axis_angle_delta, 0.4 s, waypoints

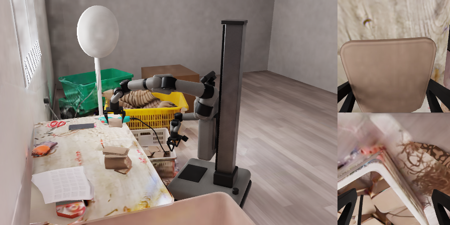R 343 -174 -240, -2 4 -100, 1 100 4, 89. L 529 313 115, 1 1 -100, -81 -58 -1, 81. Base. Camera -534 1877 859, 38 -86 -34, -91 -41 0

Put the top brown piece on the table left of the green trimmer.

right position: 0.0 0.0 0.0; rotation: 0.84 -0.04 -0.54 0.1; gripper: 8.9
left position: 4.8 -8.3 -4.7; rotation: -0.01 0.05 -1.00 21.5; gripper: 7.7
base: 0.0 0.0 0.0
